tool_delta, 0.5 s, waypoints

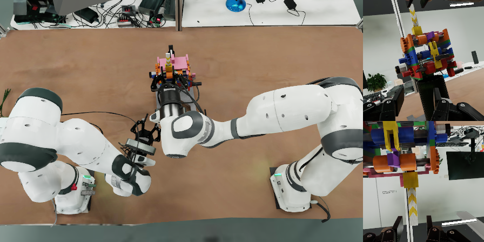R -56 747 535, -11 4 99, -99 -4 -10, 40. L -136 958 422, 35 -15 93, 92 26 -30, 44. Camera 1172, 0 92 39, 100 0 0

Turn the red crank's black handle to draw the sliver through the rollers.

R485459458514530530505 L500500500500500500501
